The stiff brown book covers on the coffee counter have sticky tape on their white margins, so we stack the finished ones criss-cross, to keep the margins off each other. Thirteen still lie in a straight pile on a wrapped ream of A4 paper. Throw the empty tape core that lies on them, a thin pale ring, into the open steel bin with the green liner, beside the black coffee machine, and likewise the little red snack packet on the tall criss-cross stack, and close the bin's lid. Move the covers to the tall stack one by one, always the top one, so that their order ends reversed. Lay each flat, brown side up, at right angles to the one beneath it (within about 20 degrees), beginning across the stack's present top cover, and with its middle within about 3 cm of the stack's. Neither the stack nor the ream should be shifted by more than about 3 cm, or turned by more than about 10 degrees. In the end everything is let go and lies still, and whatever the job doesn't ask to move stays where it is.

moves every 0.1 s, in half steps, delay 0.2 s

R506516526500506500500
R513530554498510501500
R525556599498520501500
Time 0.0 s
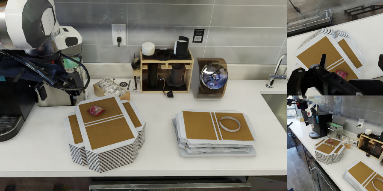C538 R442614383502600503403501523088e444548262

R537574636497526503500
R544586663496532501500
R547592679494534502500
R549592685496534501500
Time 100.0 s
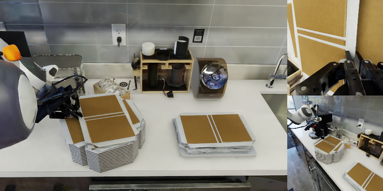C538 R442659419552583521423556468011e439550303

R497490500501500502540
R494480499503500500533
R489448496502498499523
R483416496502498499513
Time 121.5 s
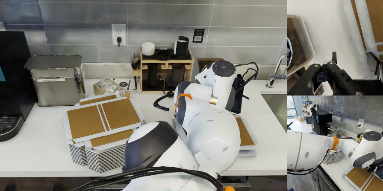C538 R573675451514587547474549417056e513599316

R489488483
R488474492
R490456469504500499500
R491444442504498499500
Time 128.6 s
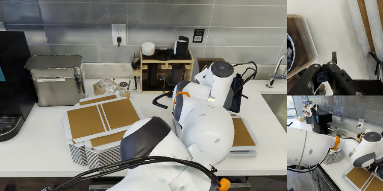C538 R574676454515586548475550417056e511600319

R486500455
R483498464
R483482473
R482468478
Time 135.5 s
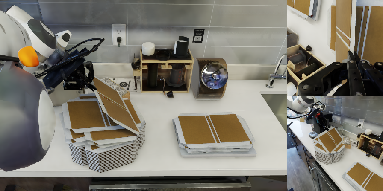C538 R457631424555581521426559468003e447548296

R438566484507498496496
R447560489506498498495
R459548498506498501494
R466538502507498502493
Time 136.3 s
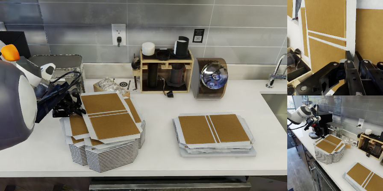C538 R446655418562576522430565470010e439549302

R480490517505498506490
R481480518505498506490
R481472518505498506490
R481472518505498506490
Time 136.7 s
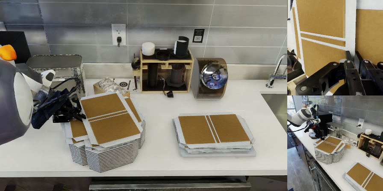C538 R446660417562576522431565470011e437550304

R481472518505498506490
R481472518505498506490
R481472518505498506490
R483472517505498506490
R488476510504498505490
R491484502
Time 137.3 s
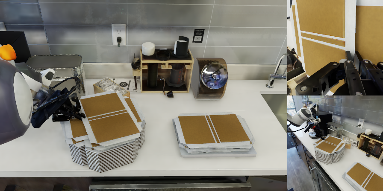C538 R445659419561576523430565471010e437550304

R496492498
R499498496
R502502496
R503504495
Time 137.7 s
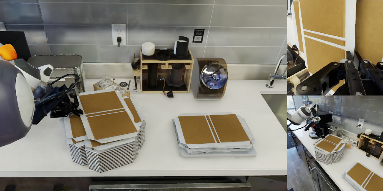C538 R443656420559576525429564472009e438550303

R503504495
R503502495
R503502497
R503502497
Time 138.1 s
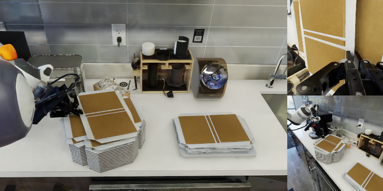C538 R443656420559577525429564471009e438550303

R503502497
R503502497
R503502497
R503500497500500500540
R503498497500502500540
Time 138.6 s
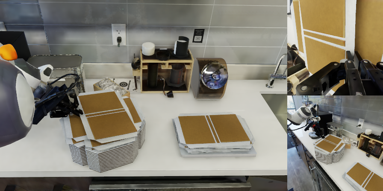C538 R443656420559577525429564471009e438550303

R500490497500500500540
R494478499500500500535
R487444497500498500525
R483414496500498500515
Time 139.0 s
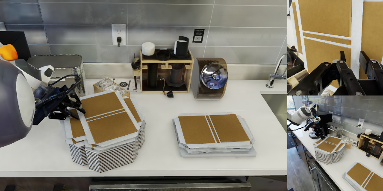C538 R444657419559577524429564471035e439549302

R530396499498470501506
R575392500495444504500
R645420499494412508500e695498375
R685452495492394512500e724518363
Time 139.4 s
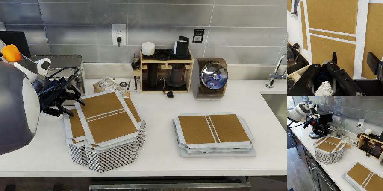C538 R444648419558577526431563466055e444548298

R646484485493412514500e691526389
R643510488492410515500e676542409
R625518500493414514500
R590514514496430508500
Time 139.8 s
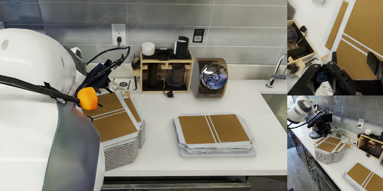C538 R471639420542581542448559438055e465548284

R607520536498440507500
R623526554497446505500
R649532579498456504500
R668538597498464501500e618588574
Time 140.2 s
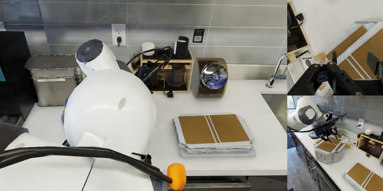C538 R491642420521584549468554422055e484555277

R669544610498478501500e611594593
R662552617498486501500
R660558622497494503500
R660562624496498501500
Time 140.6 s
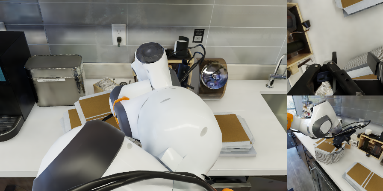C538 R518648430513585551479553417055e499566284

R664564626496500501500
R667568626496502501500
R662572623
R654574620496502501500
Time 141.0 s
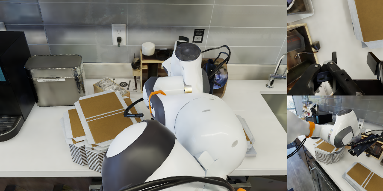C538 R543655445513586550479552417055e510581298

R613582593e492626631
R579588570e484602606
R539582543
R516570526
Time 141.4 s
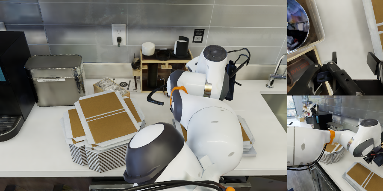C538 R564664457512586549477551417055e514599314

R504552517
R500538516
R498524517
R497516518501498494500
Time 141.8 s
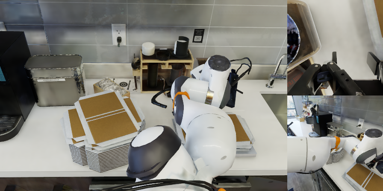C538 R568674459511587548475549417055e514606320

R496512517501498494500
R496510517499498493500
R494510515499498493500
R494510515499498493500
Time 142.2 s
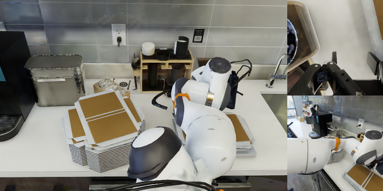C538 R569676459511587548475550417055e514607320

R496510514
R498506510
R501500504
R504498499
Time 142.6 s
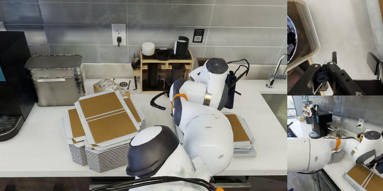C538 R568677461512587549477550417055e513608321

R505498496
R503500495
R501500494
R499500496
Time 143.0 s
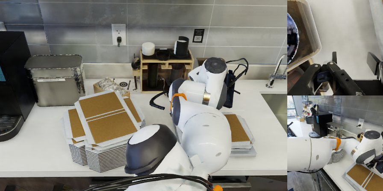C538 R568677462513586549477550417055e512608322

R499500496
R497500497
R497500497
R497500497
R498500488
R501500479
R501498470
R499496464
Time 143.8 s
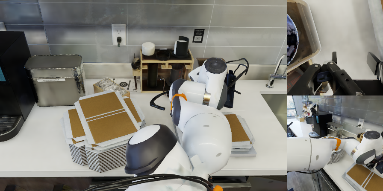C538 R568677461513587548478550416055e513608322

R497498461
R492498460
R491500461
R490500459
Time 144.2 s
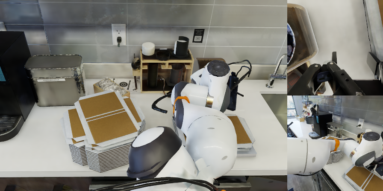C538 R570677457514586549478551417055e514606318

R490502459
R490502459
R491502458
R490502456
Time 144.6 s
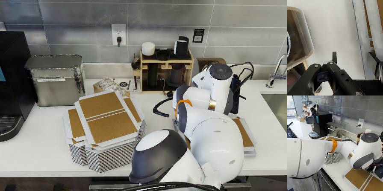C538 R571677453513586549479551417055e516603314

R490502466
R488500476
R489486486
R488472492
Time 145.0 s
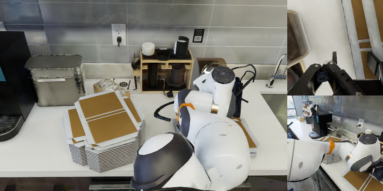C538 R571677448513586549479551416055e517601309

R490454469
R492442444501500504500
R493456394508490504500
R494478355514480501500e516448344
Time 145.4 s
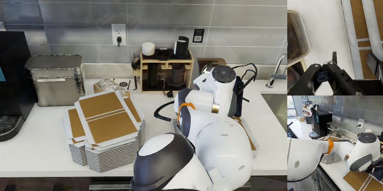C538 R571674446513586550479551417055e517599306

R489498327520470502500e516466313
R486512317524466501500
R478510320527464501500
R473504333531462503500
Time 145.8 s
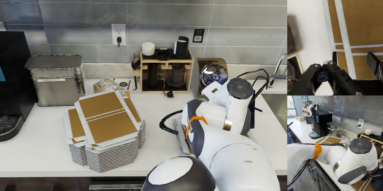C538 R574671427510583555487556418055e520594287

R471508368534464503500
R475514398534468503500
R479526455528476503500
R480530504521484503500
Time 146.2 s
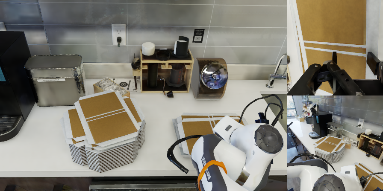C538 R573677398501578563500563422055e520598260

R486512533515490503500
R495496538511494501500
R506484532509498498500
R515480521506500495500
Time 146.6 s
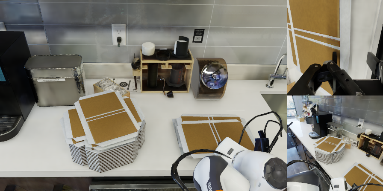C538 R569684393493573568504568427055e520608250

R520480517505500496500
R520482515
R516484513
R510486512
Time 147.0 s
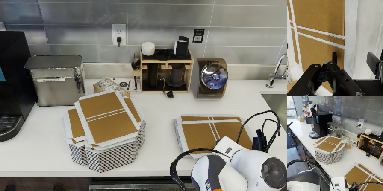C538 R569683395493572569505570428055e520609250

R504492507
R500496503
hold
hold
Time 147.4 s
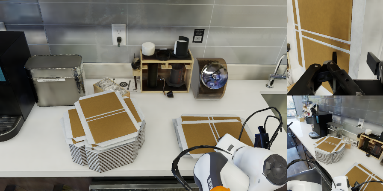C538 R571681396494571570506570429055e521609251

hold
hold
hold
hold
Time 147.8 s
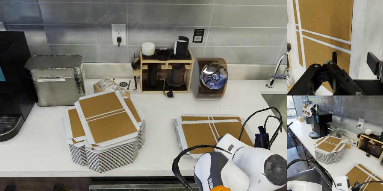C538 R571681396494571570506570429055e521609252

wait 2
R500500497500500500460
R499500498500500500460
R499500498500500500460
R497500500500500500460
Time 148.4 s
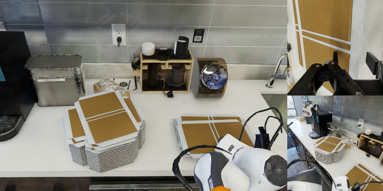C538 R571681396494571570505571429047e521609251

R484482500500500500469
R473464499500500500478
R459438503498500501480
R448416507496500501482
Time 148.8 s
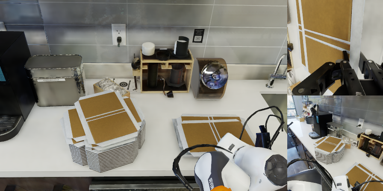C538 R571679397494570571506572431020e520609251

R452392524491500502485
R460376536487502500488
R463370549484502500491
R465370558483504498494
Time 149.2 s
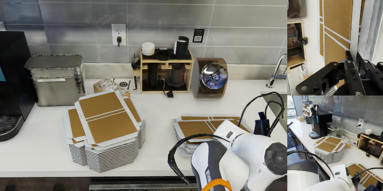C538 R566663401493566575506575435008e519605249

R447370546482502497500
R433362532481502495500
R408360517474496493500e443378532
R390360505468494493497
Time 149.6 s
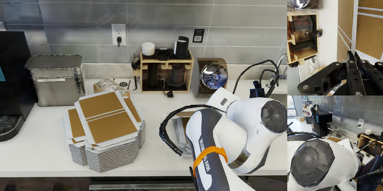C538 R557642409490567573507574433004e516595253

R365384503467492491497
R349408503468492490497
R332446507474492490497
R322478507478494492497
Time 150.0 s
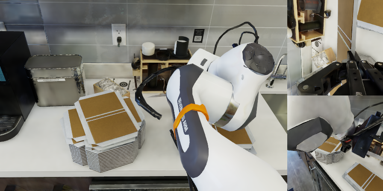C538 R537620412485574565515567427004e511583256

R319502507485494494497
R319514507489496496497
R317516508493496495497
R317512514497496497497
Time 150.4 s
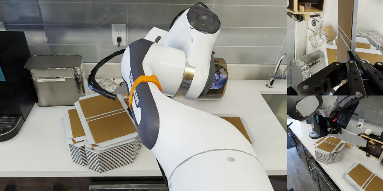C538 R506613414481580557524560424004e505574259

R318510518497496497497e470462530
R320508524500496497497e472462544
R361530527500498497497
R405552527
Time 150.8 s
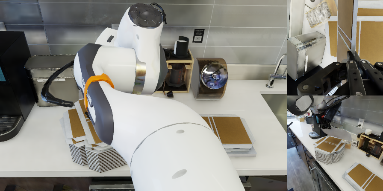C538 R476616414477582553530557424004e501570261

R467568504503506497497
R510576484506508498497
R534574466510508500497
R541572456514508501497
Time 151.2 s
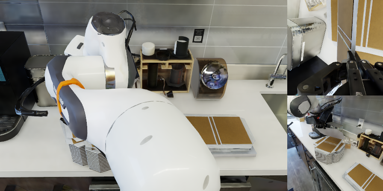C538 R459624415476583550533556424004e499567265

R534570453515506503497
R532584450511504501497
R530592455506504501497
R526596460e508518475
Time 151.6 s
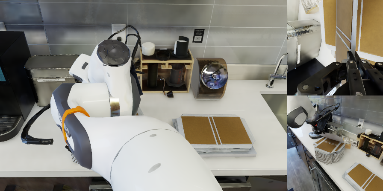C538 R462632410475579557530562427004e500569259

R524596467500502497495e505508491
R520596471
R516590476497502497493
R513586479493502495492
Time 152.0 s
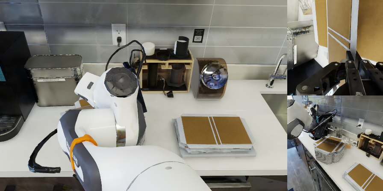C538 R465640405473575561528566431008e502573253

R512578483492502494491
R511574485491502492491
R511570488491502492490
R511570491492502491490
